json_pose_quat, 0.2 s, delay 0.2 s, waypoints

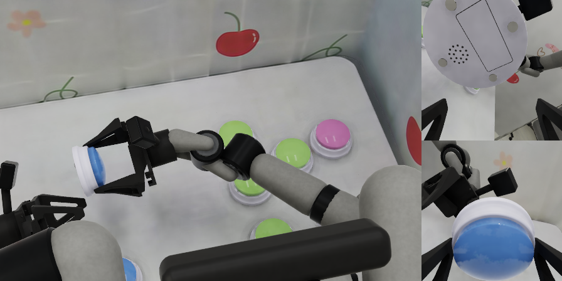R 396 164 205, -9 99 -8, 98 10 19, 79. L 339 203 178, 11 -99 5, -62 -3 78, 89. Camera -176 86 1109, 54 -11 -83, -21 -98 0
{"right": {"position": [0.396, 0.164, 0.205], "rotation": [0.455, -0.442, -0.587, -0.504], "gripper": 0.079}, "left": {"position": [0.339, 0.203, 0.178], "rotation": [0.668, 0.664, -0.189, 0.276], "gripper": 0.089}}

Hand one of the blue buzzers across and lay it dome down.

{"right": {"position": [0.397, 0.165, 0.214], "rotation": [0.467, -0.434, -0.574, -0.514], "gripper": 0.038}, "left": {"position": [0.345, 0.203, 0.181], "rotation": [0.665, 0.667, -0.188, 0.278]}}
